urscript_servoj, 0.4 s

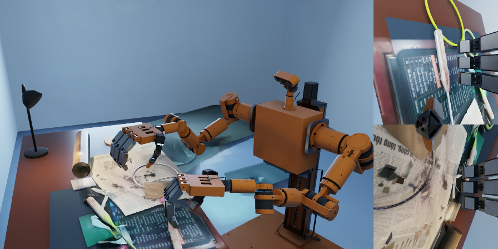R joints 158 -85 -101 -70 6 42 -3, 774 -236 124, 0 0 -100, -69 72 0, 76, tips -133 -44 138, -179 -130 130, -156 -160 128, -131 -185 115. L joints -141 -91 -92 61 -65 -34 -113, 802 159 90, 0 -1 -100, 96 28 -1, 66, tips -134 56 132, -160 130 126, -135 157 126, -107 180 116. Torso joints 428. Base. Head -17 35. Camera 1509 1074 858, -57 -74 -34, -79 61 0
servoj([2.7624, -1.4915, -1.7590, -1.2249, 0.1085, 0.7366, -0.0492]) # right
rq_move(85) # right
set_thumb([-0.133, -0.044, 0.138]) # right
set_index([-0.179, -0.130, 0.130]) # right
set_middle([-0.156, -0.160, 0.128]) # right
set_ring([-0.131, -0.185, 0.115]) # right
servoj([-2.4569, -1.5886, -1.6002, 1.0575, -1.1389, -0.5909, -1.9667]) # left
rq_move(117) # left
set_thumb([-0.134, 0.056, 0.132]) # left
set_index([-0.160, 0.130, 0.126]) # left
set_middle([-0.135, 0.157, 0.126]) # left
set_ring([-0.107, 0.180, 0.116]) # left
set_torso([0.428])
set_base([0.000, 0.000, 0.0000])
set_head([-0.2943, 0.6092])

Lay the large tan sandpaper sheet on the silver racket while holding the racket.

servoj([2.7459, -1.4470, -1.6936, -1.2924, 0.1981, 0.8021, -0.1480]) # right
rq_move(75) # right
set_thumb([-0.133, -0.043, 0.139]) # right
set_index([-0.184, -0.134, 0.129]) # right
set_middle([-0.161, -0.164, 0.127]) # right
set_ring([-0.135, -0.189, 0.114]) # right
servoj([-2.4786, -1.5762, -1.6049, 1.1238, -1.0420, -0.6427, -2.0816]) # left
rq_move(109) # left
set_thumb([-0.134, 0.055, 0.132]) # left
set_index([-0.164, 0.134, 0.127]) # left
set_middle([-0.138, 0.161, 0.126]) # left
set_ring([-0.111, 0.184, 0.115]) # left
set_base([0.000, 0.000, -0.0024])
set_head([-0.2923, 0.6089])
